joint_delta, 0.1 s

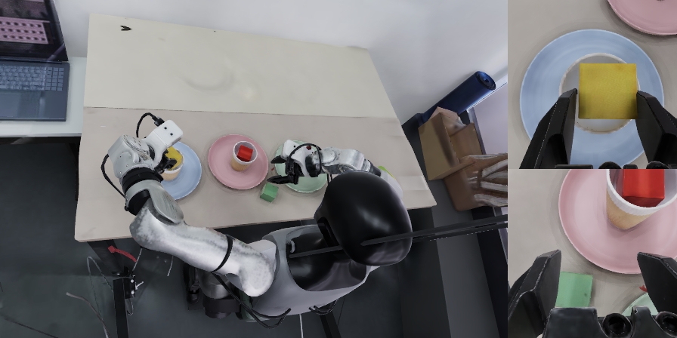R joints -63 -54 40 -25 69 64 15, 261 -17 104, 22 62 -75, 94 -34 0, 55. L joints 56 125 32 22 -82 2 -57, 296 261 114, 38 -49 -78, -78 -62 2, 39. Camera -80 304 806, 42 -32 -85, -14 -95 29

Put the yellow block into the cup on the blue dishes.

R570454453427558496436501 L521503502501489480516481
